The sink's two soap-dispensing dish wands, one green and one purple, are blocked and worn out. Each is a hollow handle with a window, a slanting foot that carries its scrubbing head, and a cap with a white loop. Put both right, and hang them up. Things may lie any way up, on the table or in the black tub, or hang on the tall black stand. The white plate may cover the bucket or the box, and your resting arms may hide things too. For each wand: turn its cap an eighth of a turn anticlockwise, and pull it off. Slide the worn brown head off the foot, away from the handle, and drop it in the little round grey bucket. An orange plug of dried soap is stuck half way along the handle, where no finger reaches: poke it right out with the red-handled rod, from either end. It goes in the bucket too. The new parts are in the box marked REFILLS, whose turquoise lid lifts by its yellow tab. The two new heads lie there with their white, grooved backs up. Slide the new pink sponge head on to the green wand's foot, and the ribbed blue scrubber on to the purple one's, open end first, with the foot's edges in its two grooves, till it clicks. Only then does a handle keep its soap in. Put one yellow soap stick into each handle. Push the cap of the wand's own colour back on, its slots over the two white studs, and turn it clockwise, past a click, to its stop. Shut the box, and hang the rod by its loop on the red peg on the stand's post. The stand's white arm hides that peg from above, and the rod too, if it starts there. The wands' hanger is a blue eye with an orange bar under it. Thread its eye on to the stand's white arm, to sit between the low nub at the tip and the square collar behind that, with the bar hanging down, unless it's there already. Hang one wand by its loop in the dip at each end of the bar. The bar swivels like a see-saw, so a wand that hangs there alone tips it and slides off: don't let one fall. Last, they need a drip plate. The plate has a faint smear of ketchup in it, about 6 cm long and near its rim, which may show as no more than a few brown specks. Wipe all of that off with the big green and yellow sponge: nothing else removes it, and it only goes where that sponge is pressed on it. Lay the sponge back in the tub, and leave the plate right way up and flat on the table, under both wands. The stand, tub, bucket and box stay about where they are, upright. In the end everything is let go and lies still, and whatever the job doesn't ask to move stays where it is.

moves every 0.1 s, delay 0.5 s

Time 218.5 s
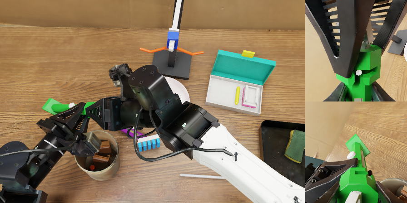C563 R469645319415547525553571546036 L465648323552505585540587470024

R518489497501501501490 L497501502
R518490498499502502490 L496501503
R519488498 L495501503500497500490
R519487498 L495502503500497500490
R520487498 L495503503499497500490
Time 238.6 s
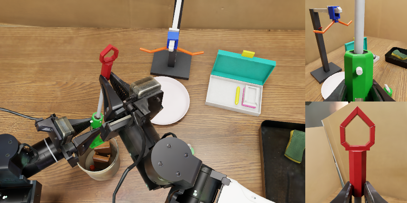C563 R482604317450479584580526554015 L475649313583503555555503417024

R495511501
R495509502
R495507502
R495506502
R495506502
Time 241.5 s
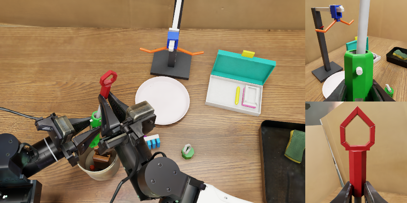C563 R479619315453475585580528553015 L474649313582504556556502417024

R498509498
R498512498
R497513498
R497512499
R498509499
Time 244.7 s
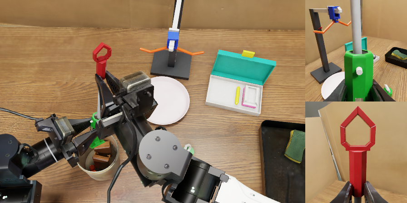C563 R480603319449486585582522553015 L475649313583503555555503417024

R516567509500500499490
R519567511500503498490
R523565514501507498490
R524565517501509497490
R523572523499513494490
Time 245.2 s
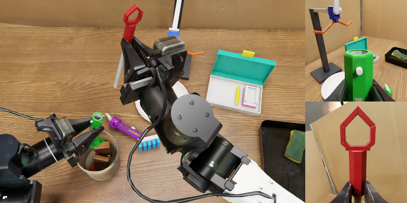C563 R491600331454480586583525550016 L475649313583503555555503417024

R523578527497516491490
R527575531497521490490
R530572535498525489490
R533568541497532486490
R536567545495538484490
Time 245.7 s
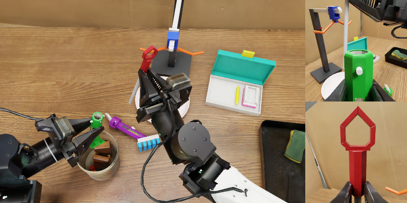C563 R498629335459478588585525546016 L475649313583503555555503417024

R534546550496538485490
R532522556499537488490
R527500553503527493490
R523492549505518496490
R519489545506510497490
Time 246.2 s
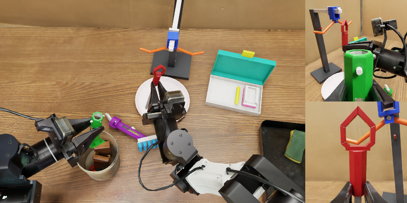C563 R506661347481485597597515521015 L475649313583503555555503417024

R514488544507505498490
R510487541507502498490
R505486538507500498490
R502483532507499498490
R502481527507498499490
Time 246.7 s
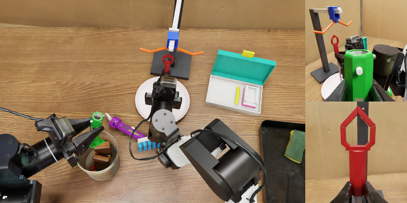C563 R515672367514487598599501486015 L475649313583503555555503417024

R502480523506498499490
R503480522506498499490
R502485517504499499490
R502490512503499498490
R501494509
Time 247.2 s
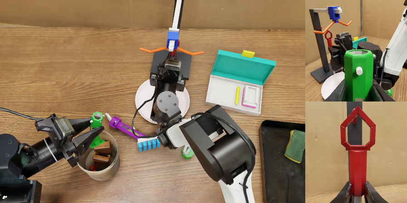C563 R519670380518481596598501481015 L475649313583503555555503417024

R501495509
R502494509
R502492508
R503494506
R501497504
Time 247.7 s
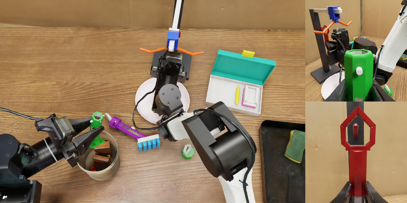C563 R519666384517476596598502483015 L475649313583503555555503417024

R500499502
hold
hold
hold
hold
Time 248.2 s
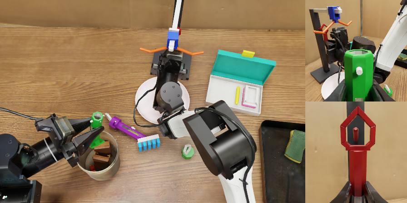C563 R520665386517475595599501483015 L475649313583503555555503417024

R501500502499499500490
R501499504498498500490
R501497505
R501493505
R500490505502499503490
R500492505502499503490
R500494505502499503490
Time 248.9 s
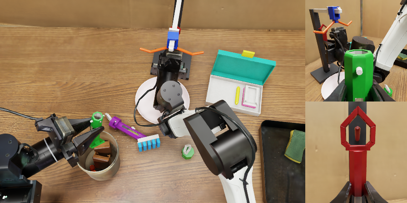C563 R520666387516476596599499483015 L475649313583503555555503417024

R501496505
R500499503
hold
hold
hold
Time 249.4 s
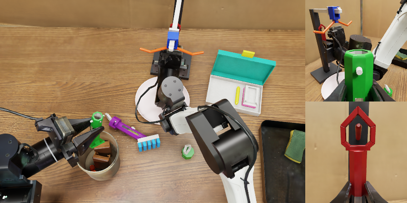C563 R520665389515477596599498484015 L475649313583503555555503417024

hold
R500502502499499502490
R500503505498499501490
R501503507497500501490
R502502507498500501490
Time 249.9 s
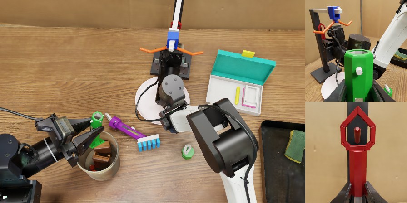C563 R520665390515476596599499484015 L475649313583503555555503417024

R502503505
R501505503499500502490
R501505502
R500502501
hold
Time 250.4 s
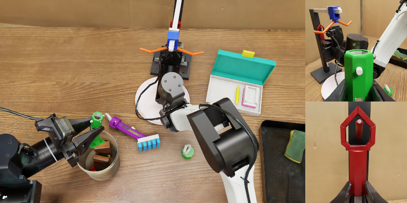C563 R520666392514479597599499485015 L475649313583503555555503417024

hold
hold
hold
R501500500500500500521
R501500500500500500521
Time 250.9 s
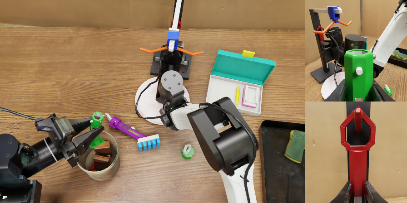C563 R521667393514481597599500485015 L475649313583503555555503417024

R501500500500500500516
hold
hold
hold
hold
hold
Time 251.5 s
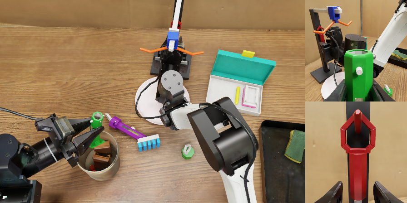C563 R521667393514481597599501485035 L475649313583503555555503417024

R497502492
R495504484
R495505485
R497508482
R494504480
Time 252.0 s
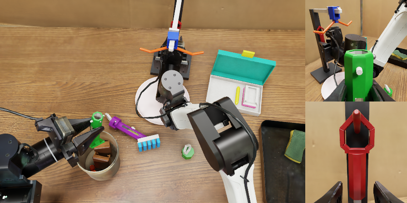C563 R521667393515481597599501485035 L475649313583503555555503417024

R493505478
R494501479
R496498484
R497495485
R497494484
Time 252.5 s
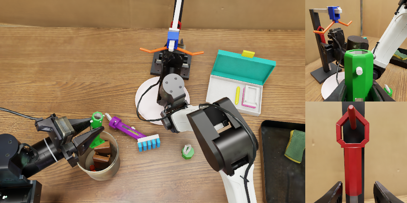C563 R521669391514480597599501485035 L475649313583503555555503417024

R496494482
R496493482
R497492483
R498489486
R498488489
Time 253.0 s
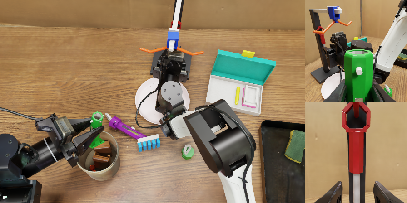C563 R520672387514482597599501486035 L475649313583503555555503417024

R498487490
R498486490
R497486490
R498488492
R499492495
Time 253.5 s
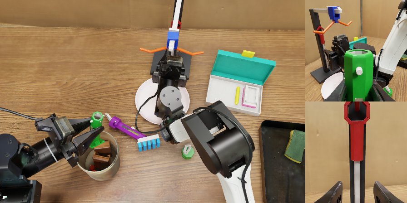C563 R520674384514482597599500486035 L475649313583503555555503417024

R501498498
hold
hold
hold
hold
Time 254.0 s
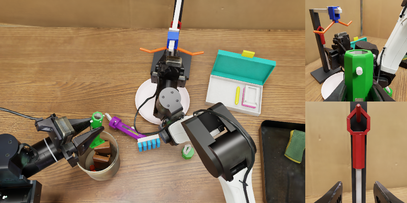C563 R519671382514481597599501486035 L475649313583503555555503417024

hold
hold
hold
hold
hold
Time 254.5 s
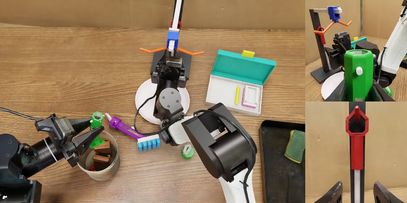C563 R519671382515481597599500485035 L475649313583503555555503417024

hold
hold
hold
hold
hold
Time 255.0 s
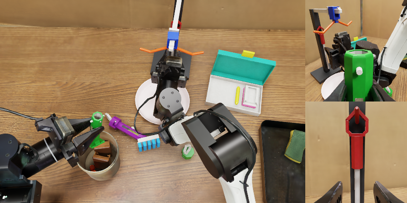C563 R519671382515481597599500485035 L475649313583503555555503417024

hold
hold
hold
hold
hold
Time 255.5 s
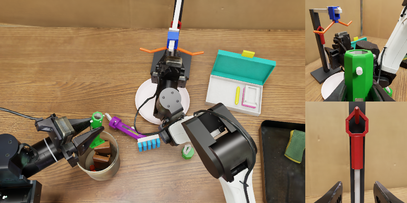C563 R519671382515481597599500485035 L475649313583503555555503417024

hold
hold
hold
hold
hold
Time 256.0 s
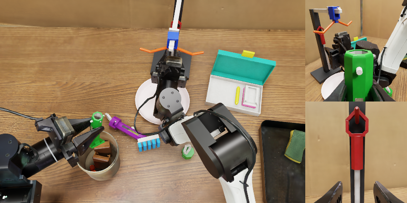C563 R519671382515481597599500485035 L475649313583503555555503417024

hold
hold
hold
hold
hold
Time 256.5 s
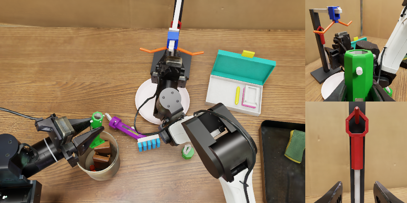C563 R519671382515481597599500485035 L475649313583503555555503417024

hold
hold
hold
hold
hold
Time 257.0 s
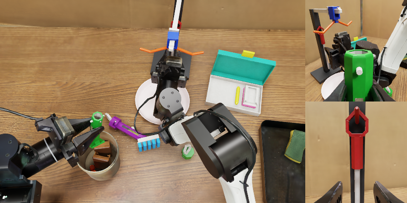C563 R519671382515481597599500485035 L475649313583503555555503417024

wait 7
R498502490499499500500
R497504479497499500500
R495505467496500500500
R496504460496500502500
R500507455494502501500
R505508453492503500500
R532512466482505493506
R557517479472506487506
R576512492471507492508
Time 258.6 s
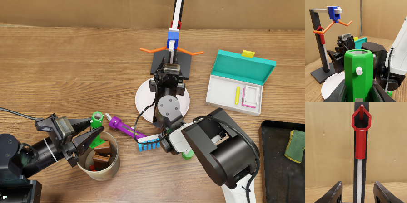C563 R517672374512485598599498488035 L475649313583503555555503417024

R582508502472507499505
R577514504471505505506
R572517505470504509500
R566509508471505515506
R564502510472506519505
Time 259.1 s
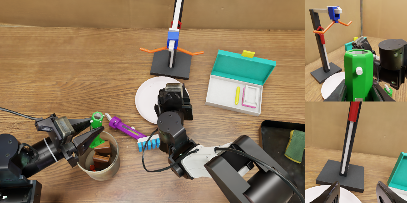C563 R526680357515513598597477489042 L475649313583503555555503417024

R558498509472509524505
R553497508471511526500
R538508515475511526500
R528519520480511525500
R513527522489507518500
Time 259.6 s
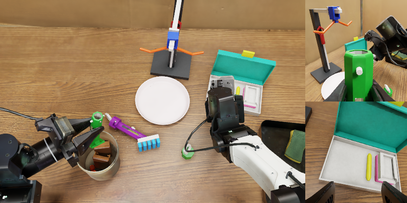C563 R564690351529561574595470488052 L475649313583503555555503417024

R506530521496504512500
R501522514499502507500
R503513511500503505500
R505508507500503504500
R506507507500503503500
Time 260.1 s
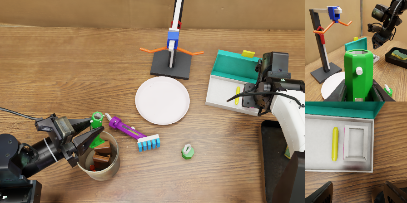C563 R585691351518590539597491478055 L475649313583503555555503417024

R506507507499503502500
R507508507499503502500
R506506506
R503502504
R501499503
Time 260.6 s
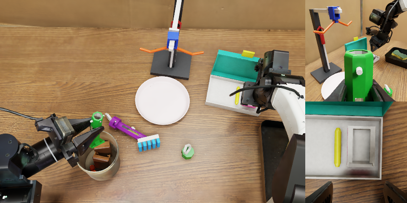C563 R584696354512592537597497478055 L475649313583503555555503417024

R500499503
hold
hold
hold
hold
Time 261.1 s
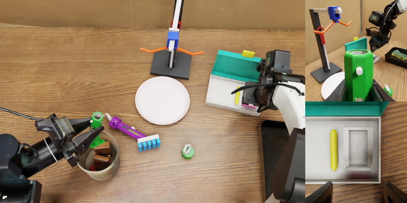C563 R585698355511593536597498475055 L475649313583503555555503417024

hold
R501506502
R501511505
R501518506
R501521505
R501521503
R501520502
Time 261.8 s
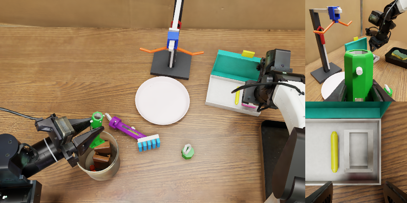C563 R585698356511592536597498475055 L475649313583503555555503417024

R501519500
R500518499497500500500
R500514497497500500500
R500512497
R501510499
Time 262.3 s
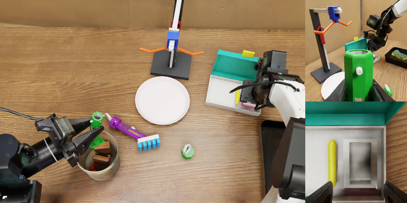C563 R586703360511592538597499475055 L475649313583503555555503417024

R501511498
R501512498
R501512498
R501511497
R501508496
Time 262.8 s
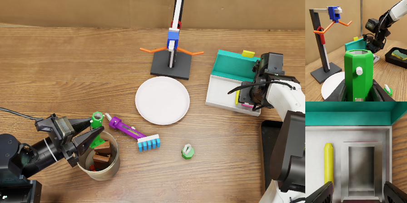C563 R586708361511592537597499475055 L475649313583503555555503417024

R501505496
R501505496
R501504496
R501504496
R500504496
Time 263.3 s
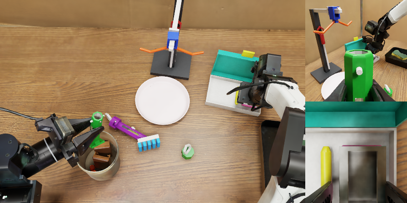C563 R587711362511592537597499475055 L475649313583503555555503417024

R500504496498499500460
R500504496498499500460
R499505495498499500460
R499506495498500500460
R499506495498500500460
R499506495
R499506495
R499506495
